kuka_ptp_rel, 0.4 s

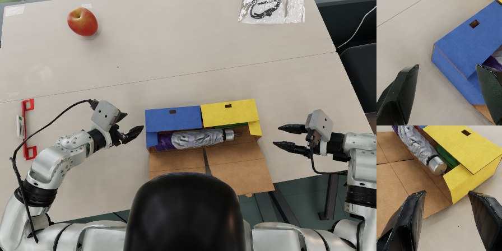R joints -4 -67 -18 3 37 24 83, 230 -232 116, 30 78 -55, 87 -46 -18, 43. L joints -7 73 12 -31 -77 55 -11, 271 153 104, 60 -55 -59, -60 -79 14, 59. Camera 76 3 671, 31 0 -95, 0 -100 0

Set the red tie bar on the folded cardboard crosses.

R: PTP_REL {A1 11.36, A2 2.66, A3 -5.23, A4 6.85, A5 5.45, A6 -15.13, A7 4.63}
R: GRIP(0.0)
L: PTP_REL {A1 5.49, A2 -0.49, A3 5.69, A4 6.33, A5 4.46, A6 -2.89, A7 -3.09}
L: GRIP(32.2)
